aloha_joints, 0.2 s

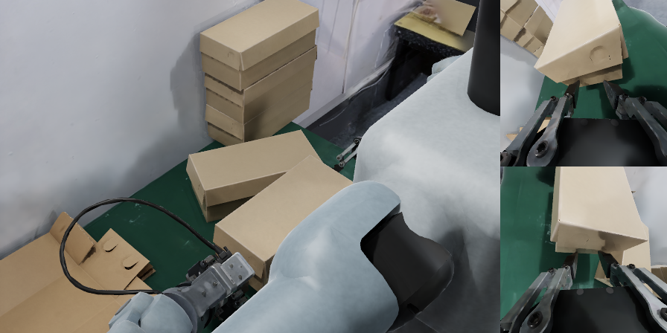R joints -131 12 62 135 6 -5 -26, 294 -156 83, 39 60 -70, 88 -1 48, 40. L joints 36 -2 40 -127 -12 -10 13, 292 100 82, 30 -78 -55, -88 1 -48, 45. Camera -171 561 888, 51 -55 -66, -73 -68 0
[0.636, -0.031, 0.706, -2.217, -0.209, -0.182, 0.235, 0.44, -2.278, 0.205, 1.081, 2.349, 0.110, -0.087, -0.446, 0.39]

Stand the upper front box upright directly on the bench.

[0.662, -0.066, 0.731, -2.180, -0.173, -0.209, 0.211, 0.44, -2.291, 0.140, 1.002, 2.321, 0.102, -0.065, -0.350, 0.39]
